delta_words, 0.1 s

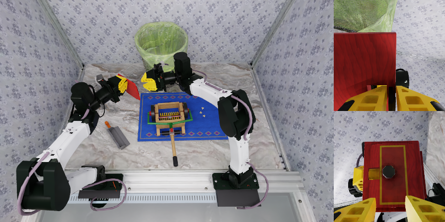R -101 592 488, -98 8 -18, 12 98 -18, 30. L -185 559 471, 66 4 75, -11 -98 16, 8. Camera 853, -1 87 50, 100 1 0

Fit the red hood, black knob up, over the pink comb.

R left 17 down 5 away 6 tipaway 1 cw 1 open 1 L right 2 down 7 cw 1 close 8
